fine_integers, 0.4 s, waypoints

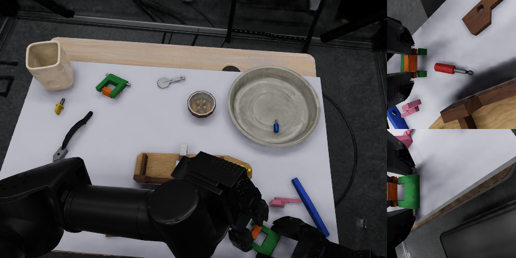R 220 -135 32, 24 44 -87, -88 48 0, 55. L 239 -104 60, -23 -39 -89, 87 -49 -1, 30. Camera 155 21 759, 41 3 -91, 7 -100 0
22014,-13517,3208,-13592,23004,3663,5501,23865,-10405,6011,24530,14472,-5945,2995

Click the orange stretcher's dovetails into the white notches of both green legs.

22002,-13536,3204,-13595,23003,3666,1305,23643,-10416,5937,24448,14596,-6073,0
